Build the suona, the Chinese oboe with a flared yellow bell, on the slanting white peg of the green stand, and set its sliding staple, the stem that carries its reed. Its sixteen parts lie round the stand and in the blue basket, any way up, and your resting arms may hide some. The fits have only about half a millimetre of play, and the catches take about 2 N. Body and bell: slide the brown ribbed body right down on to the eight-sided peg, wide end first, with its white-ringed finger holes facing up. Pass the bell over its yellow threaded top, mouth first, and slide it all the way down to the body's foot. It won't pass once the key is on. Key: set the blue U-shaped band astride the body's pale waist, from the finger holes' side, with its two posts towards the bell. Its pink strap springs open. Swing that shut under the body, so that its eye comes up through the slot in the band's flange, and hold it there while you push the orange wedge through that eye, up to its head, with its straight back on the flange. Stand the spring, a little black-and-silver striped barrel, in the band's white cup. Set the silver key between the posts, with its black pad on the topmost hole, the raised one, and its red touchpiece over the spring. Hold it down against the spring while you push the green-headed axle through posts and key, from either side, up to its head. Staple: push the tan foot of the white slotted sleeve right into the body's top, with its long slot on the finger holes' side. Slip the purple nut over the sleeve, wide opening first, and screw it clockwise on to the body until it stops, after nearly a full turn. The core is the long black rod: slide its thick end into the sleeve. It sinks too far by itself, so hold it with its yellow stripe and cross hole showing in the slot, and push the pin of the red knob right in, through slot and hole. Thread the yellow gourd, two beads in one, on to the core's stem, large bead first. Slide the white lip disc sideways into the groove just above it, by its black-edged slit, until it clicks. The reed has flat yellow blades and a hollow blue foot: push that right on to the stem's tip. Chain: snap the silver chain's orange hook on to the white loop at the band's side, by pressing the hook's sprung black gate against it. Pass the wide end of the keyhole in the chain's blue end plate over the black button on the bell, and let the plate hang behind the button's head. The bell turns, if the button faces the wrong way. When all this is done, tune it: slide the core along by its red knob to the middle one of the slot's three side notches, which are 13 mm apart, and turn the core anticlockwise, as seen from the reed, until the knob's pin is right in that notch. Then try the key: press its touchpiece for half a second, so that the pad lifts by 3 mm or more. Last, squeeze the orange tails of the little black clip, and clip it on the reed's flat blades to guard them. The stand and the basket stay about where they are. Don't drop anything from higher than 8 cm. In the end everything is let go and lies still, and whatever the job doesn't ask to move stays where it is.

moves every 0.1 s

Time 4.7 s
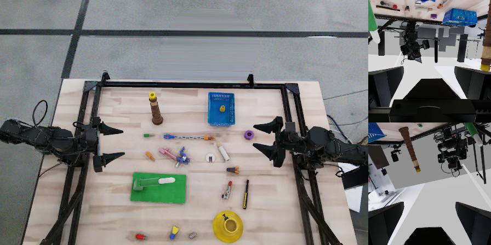C566 R560713333403498523479472406079 L449714325597519516483508598079

R494480500504498496500
R487460499508496491500
R474452501510495489463
R464459503509495487463
R457466508508495489475
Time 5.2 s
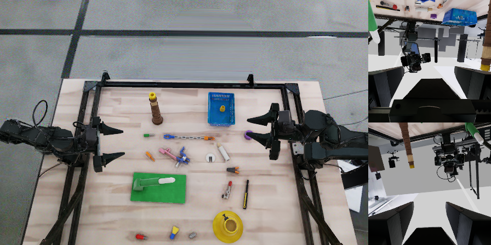C566 R549696334402512517481488403046 L449714325597519516483508598079

R454469509507494490493
R458482511506495492500
R463491510504495493500
R465495510503496494500
R465497511503496494500
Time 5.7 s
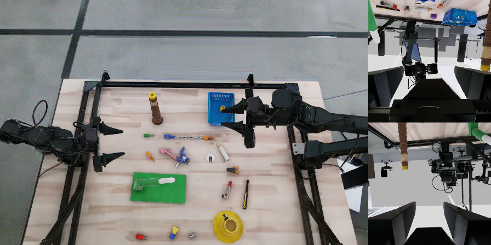C566 R529690340404526510489497401042 L449714325597519516483508598079

R465501512503496495500
R466503514503496495500
R467506514502496495500
R467508515502497495500
R467509515502497496500
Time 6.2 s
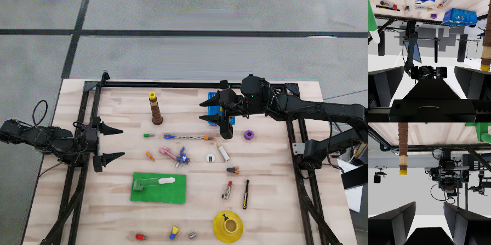C566 R512694347406534506495502400042 L449714325597519516483508598079

R469512515502496496500
R470514515501496496500
R471516516501497496500
R472517516501497496500
R474520517501496497500
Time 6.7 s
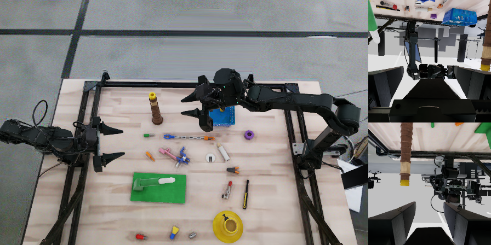C566 R497702354409540501501504400042 L449714325597519516483508598079

R475520517501496497500
R476522518501497497500
R477524517500497497500
R478525516500497497500
R479526516500497497500
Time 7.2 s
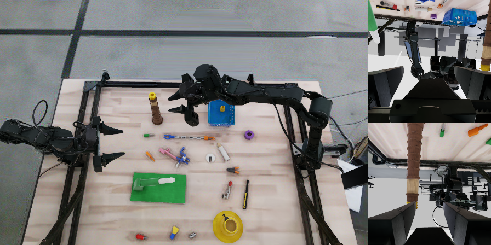C566 R486714363411545496507504400042 L449714325597519516483508598079

R481526517500497498500
R483525515500497498500
R489516510
R493513508501499499500
R493514507500498499500
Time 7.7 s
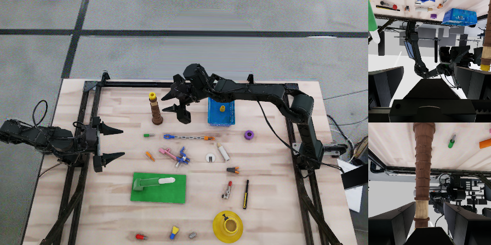C566 R479724368412548493511504401042 L449714325597519516483508598079

R493514507
R495512506500499499500
R496509505
R496506504
R497506503500499499500
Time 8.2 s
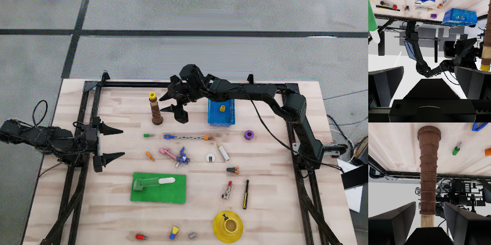C566 R477729371413549491512504401042 L449714325597519516483508598079

R498505502
R498504502
R498503502
R498504503
R499503502
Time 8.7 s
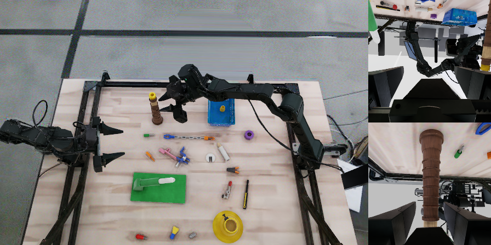C566 R476732372414549491513503401042 L449714325597519516483508598079

R499502501
hold
hold
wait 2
R497504498500504500500
R494507497499509500500
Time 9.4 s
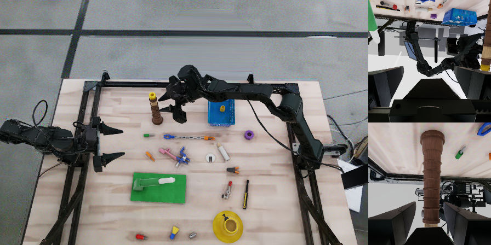C566 R475733372413549493510504401042 L449714325597519516483508598079

R493508496499512500500
R493508496499512500500
R492508498500508500500
R492506499500504500500
R494504501
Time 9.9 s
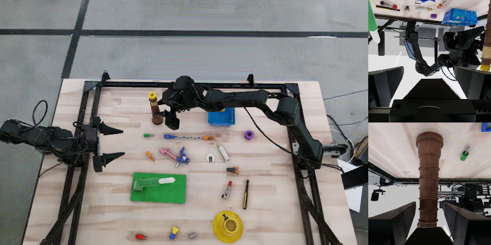C566 R472736371413550506496504400042 L449714325597519516483508598079

R495502501
R495502500
R495502500
R496503500
R495501501
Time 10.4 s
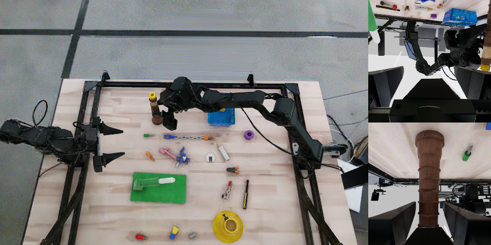C566 R469738371413549506496504400042 L449714325597519516483508598079

R495501501
R498501501
hold
hold
hold
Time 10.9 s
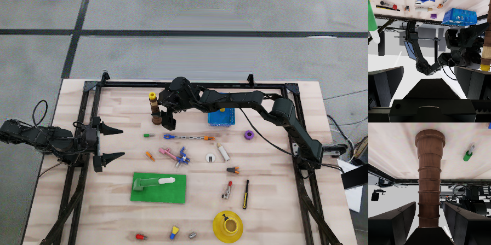C566 R469738371413550506496504400042 L449714325597519516483508598079

R500500501500501501460
R500500500500500500460
R500499500500500500468
R500499501500500500468
R500500500500500500468
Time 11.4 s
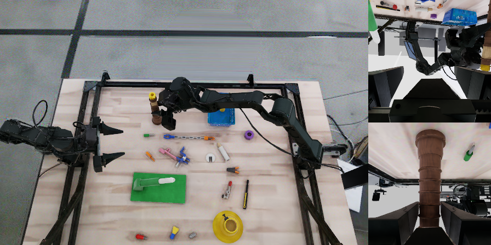C566 R469738371413549506495503400032 L449714325597519516483508598079

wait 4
R500489500
R500478500
R504472491502496502490
R507473481503492503490
R512474470505488504490
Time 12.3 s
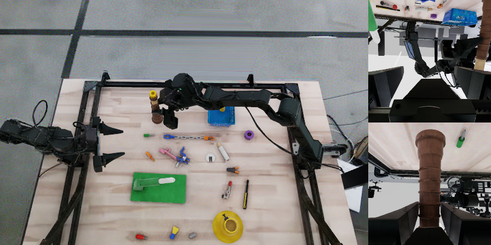C566 R471728366412547501502506400032 L449714325597519516483508598079

R516471465506486506490
R520470462508485507490
R522470460508485507490
R522474465507486506490
R520479470506488505490
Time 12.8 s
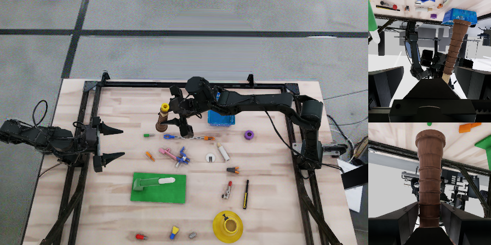C566 R480714348409539484525518405032 L449714325597519516483508598079

R518483475505490505490
R519485474505490505490
R520484472506489506490
R519486475505490506490
R519488475505489506490
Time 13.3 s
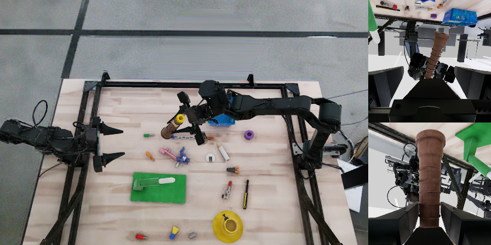C566 R489706336410532471539529413032 L449714325597519516483508598079

R521488473506488507490
R518491477505490505490
R518492477505490506490
R521492474506489507490
R516494479505491506490
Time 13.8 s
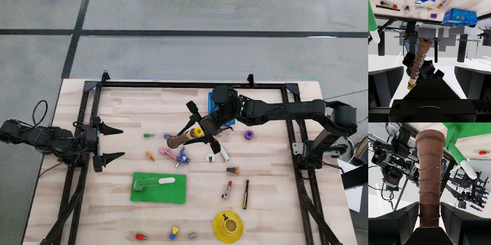C566 R497702325413526458549540423032 L449714325597519516483508598079

R516495478506490507490
R520495474507488508490
R515496481505491506490
R513498481504491506490
R516499476505489508490
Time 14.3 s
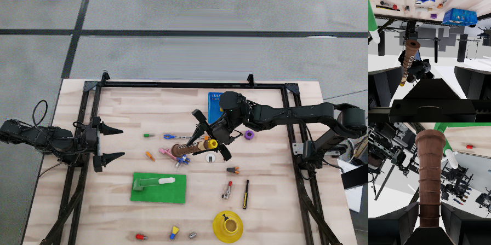C566 R505700313419521445557553437032 L449714325597519516483508598079

R518500471507486511490
R517501472507486511490
R516502473507486511490
R515503473507486511490
R514504476506487511490
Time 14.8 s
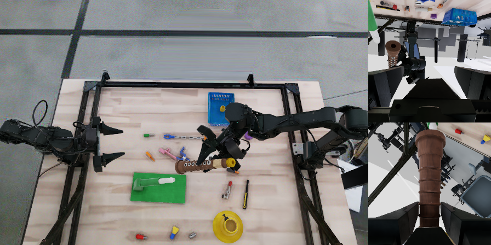C566 R513700299432514428558570458032 L449714325597519516483508598079

R513503479505489509490
R509502487503493506490
R507502490503495505490
R507501491503495505490
R506501492502495504490
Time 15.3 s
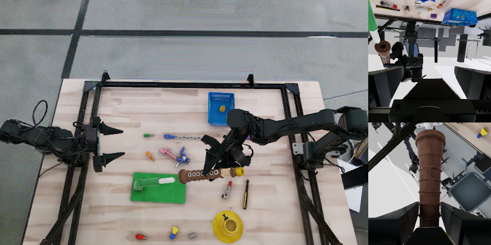C566 R517701293439511421554578469032 L449714325597519516483508598079

R501502495501497503490
R497504497
R497503498
R497502499
R496502500
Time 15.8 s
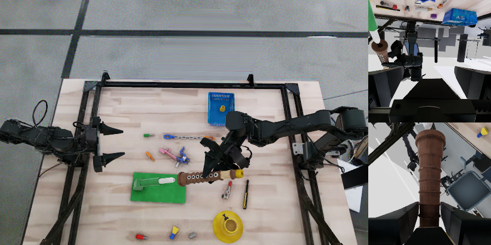C566 R516703292441511420554579471032 L449714325597519516483508598079

R495503500
R495502501
R495502501
R497501500
hold
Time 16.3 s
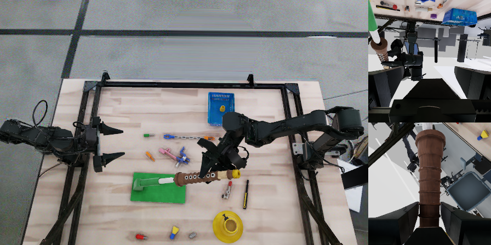C566 R514704292441511420554579471032 L449714325597519516483508598079

hold
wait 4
R498501500499499501490
R496502501498499502490
R497502501498499503490
R497501501498500503490
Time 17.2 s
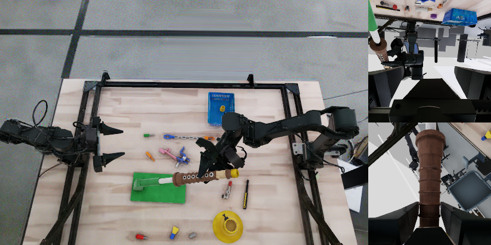C566 R513704292441507420551581469032 L449714325597519516483508598079

R498502500
hold
hold
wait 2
R498502500
R494505500500501499490
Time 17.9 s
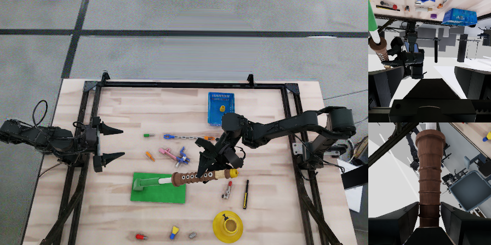C566 R512705292441506420550581469032 L449714325597519516483508598079

R492505500
R491505500
R492504501
R493504500
R494504500
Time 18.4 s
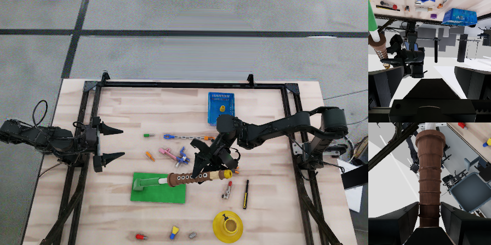C566 R508708292440506420550580468032 L449714325597519516483508598079

R496502501
R497501500
R497502500
R496502500
R495502500
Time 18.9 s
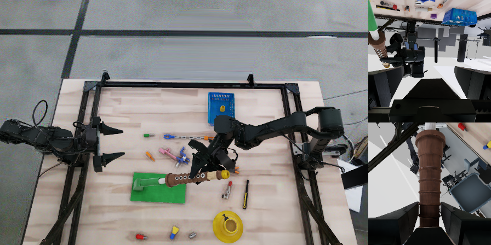C566 R507709292440506420550580468032 L449714325597519516483508598079

R497502501
hold
hold
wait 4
R497501500
R494503500
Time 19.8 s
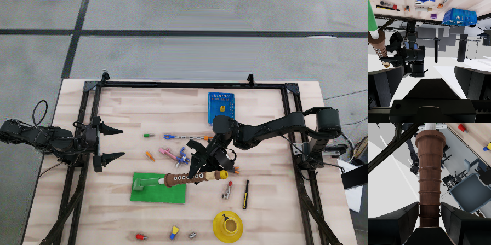C566 R506710292440506420550580468032 L449714325597519516483508598079

R493505500
R492505500
R492505501
R492505501
R493505500
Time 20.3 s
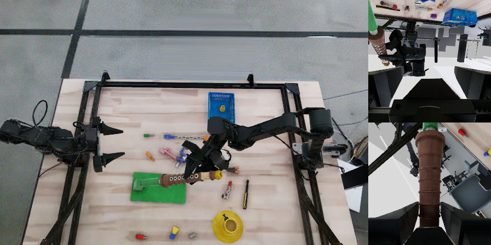C566 R502712293440506420550580468032 L449714325597519516483508598079

R494504500
R495503500
R497502500
R497502500
R496502500
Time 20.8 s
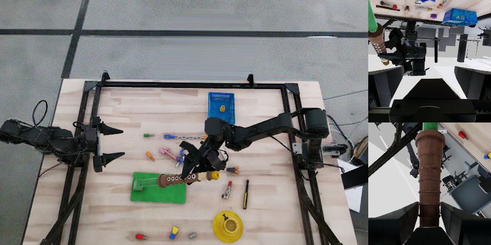C566 R500714293440506420550580468032 L449714325597519516483508598079

R495503500
R496503499
R498502500
hold
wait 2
R500500500500499500514
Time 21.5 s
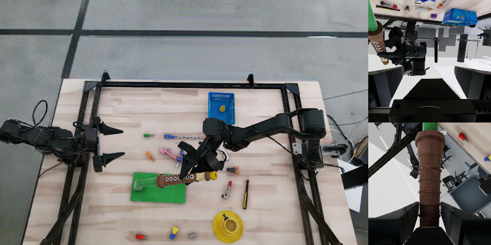C566 R499715293440506420550580468032 L449714325597519516483508598079

R500500500500499500512
R500500500499500500511
hold
hold
hold
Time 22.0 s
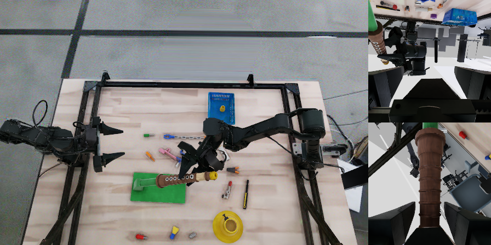C566 R499715293441505420551580468043 L449714325597519516483508598079

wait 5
R506499509
R512499518
R516500522
R517499521
R519497524498505500500
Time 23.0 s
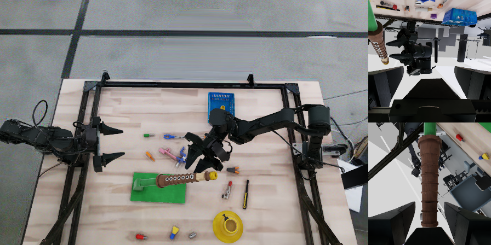C566 R504714300440505420551580467043 L449714325597519516483508598079

R521496528496509499500
R514498519496507499500
R516498517496506499500
R521496520495508500500
R525497525494510499500
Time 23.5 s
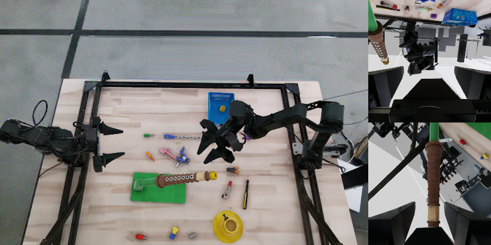C566 R515712313429500430545576454043 L449714325597519516483508598079

R527494521495510502500
R530492517496509504500
R530490515497509505500
R528485509502508509500
R526479503506507513500
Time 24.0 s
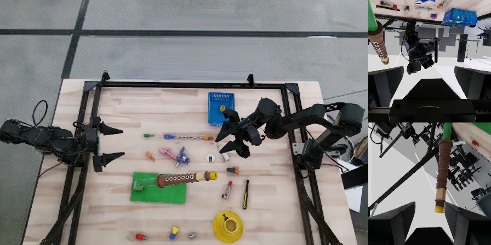C566 R529706321419490442530579446043 L449714325597519516483508598079

R522477496509505515514
R518479494511504515514
R514480492512503515509
R512480491512502515500
R511480490512502515500
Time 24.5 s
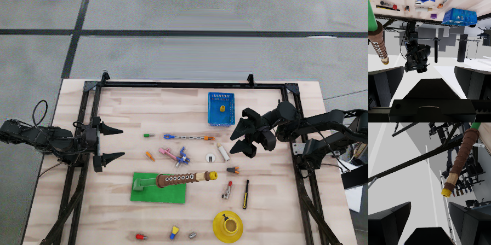C566 R537695317420480443504592462057 L449714325597519516483508598079

R510480490512502515500
R510480489512502516500
R510480489511502516500
R511480489511502515500
R510480489512503515500
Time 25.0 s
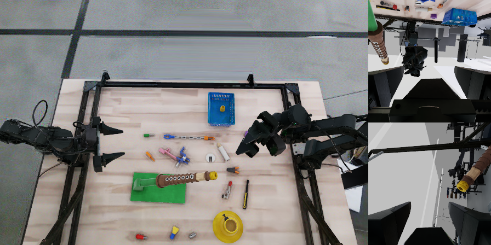C566 R542684312425471441478596481057 L449714325597519516483508598079

R510481488512503515500
R510481488511502516500
R512480488511502516500
R512479488511503516500
R511480488510503516500
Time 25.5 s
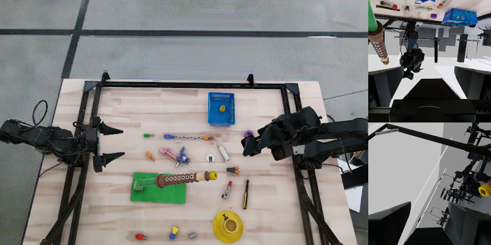C566 R547676307430464438455589500057 L449714325597519516483508598079

R511480488510503516500
R512479488510504516500
R512479487510504517500
R511478486509505517500
R510478486508506517500
